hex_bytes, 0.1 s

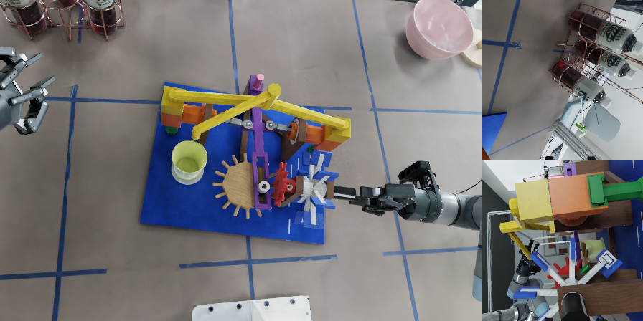R 415 725 205, -100 -1 8, -1 99 -10, 46. L -211 567 338, 31 49 82, -42 -70 58, 35. Camera 850, 19 92 34, 98 -20 0

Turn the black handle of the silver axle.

7FF7FE7D480080080078C80080080080080080097B
